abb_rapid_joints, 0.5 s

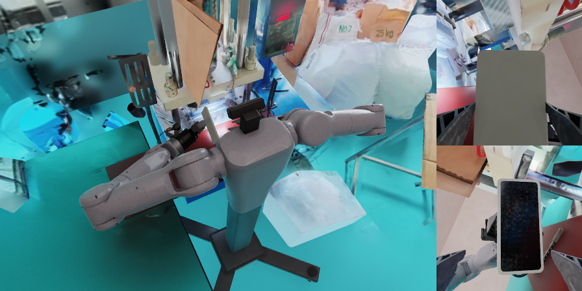R joints -131 -15 79 -127 107 9 43, 241 -58 203, 34 93 12, 34 0 -94, 82. L joints 58 -9 -16 -126 -117 5 -33, 291 33 204, 33 -95 -1, -36 -13 92, 69. Camera -396 307 1159, 50 -24 -83, -43 -90 0
T_ROB_R: MoveAbsJ [-130.6,-15.3,79.5,-127.2,106.5,8.9,42.8], vmax, fine, tool0;
T_ROB_R: g_MoveTo 82.2;
T_ROB_L: MoveAbsJ [58.0,-8.5,-15.7,-125.7,-117.3,5.3,-32.7], vmax, fine, tool0;
T_ROB_L: g_MoveTo 69.3;

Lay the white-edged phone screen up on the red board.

T_ROB_R: g_MoveTo 82.5;
T_ROB_L: MoveAbsJ [59.3,-17.4,-13.9,-124.8,-117.8,1.5,-33.4], vmax, fine, tool0;
T_ROB_L: g_MoveTo 55.6;
